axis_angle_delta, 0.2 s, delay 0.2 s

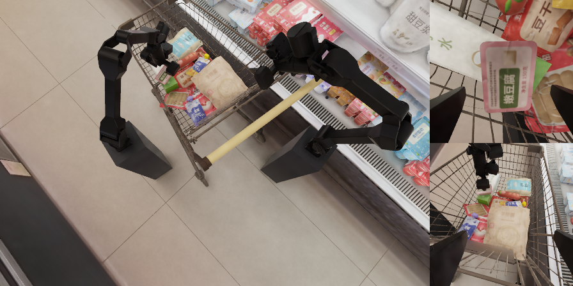R 215 -125 481, 46 60 -65, 79 -61 -1, 85. L 391 279 114, 0 1 -100, -50 -87 -1, 78. Camera -225 16 1149, 24 0 -97, 3 -100 1

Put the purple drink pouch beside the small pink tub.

right position: 0.0 0.0 0.0; gripper: 8.6
left position: 0.1 0.0 2.6; rotation: -0.30 -0.95 -0.02 0.1; gripper: 7.8
